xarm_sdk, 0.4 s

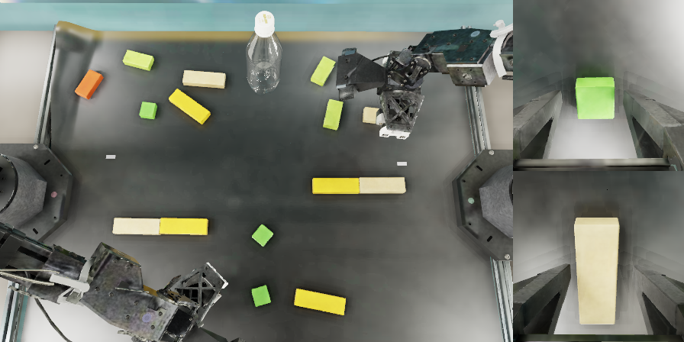R 181 -238 22, 1 1 -100, 99 -11 1, 42. L -184 117 25, -1 -2 -100, -72 69 -1, 43. Camera -134 0 704, 27 1 -96, 2 -100 -1
right.set_servo_cartesian([180.5, -237.6, 22.0, 179.5, -0.7, 83.9])
right.set_gripper_position(534)
left.set_servo_cartesian([-184.4, 116.6, 24.8, -179.6, -1.2, -133.8])
left.set_gripper_position(546)

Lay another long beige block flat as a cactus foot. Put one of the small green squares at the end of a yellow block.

right.set_servo_cartesian([176.6, -241.9, 18.4, 179.8, -0.1, 83.9])
right.set_gripper_position(549)
left.set_servo_cartesian([-182.8, 120.9, 19.2, -179.8, -0.3, -133.4])
left.set_gripper_position(550)
